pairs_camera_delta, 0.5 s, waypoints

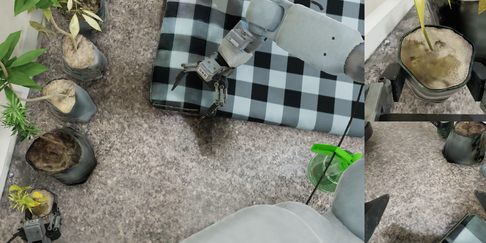R 9 -41 1177, -62 68 39, -68 -72 16, 101. L -367 210 1245, -18 -71 68, 98 -20 5, 58. Camera 1329, 0 -23 -97

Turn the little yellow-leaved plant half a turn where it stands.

R: position x=+0 y=+0 z=+0 rotation rx=+0.0 ry=+0.1 rz=+0.0 grip=+1 | L: position x=+1 y=+1 z=-3 rotation rx=+0.6 ry=-4.2 rz=-19.5 grip=-41
